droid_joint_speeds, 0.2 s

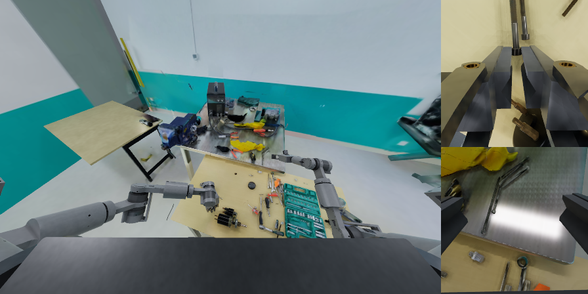R joints 108 -85 -64 -81 12 54 -7, 745 -441 223, 74 1 -67, -1 -100 -2, 74. L joints 46 101 -9 -54 -44 69 -111, 409 66 33, 0 0 -100, 45 -89 0, 8. Torso joints 88. Base. Camera 105 1 959, 71 1 -71, 0 -100 -1

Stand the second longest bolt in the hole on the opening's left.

[0.00, 0.00, 0.00, 0.00, 0.00, 0.00, 0.00, 0.00, 0.00, -0.04, 0.01, -0.04, 0.00, 0.00, 0.24, 1.00, 0.000, 0.000, 0.000, 0.00]
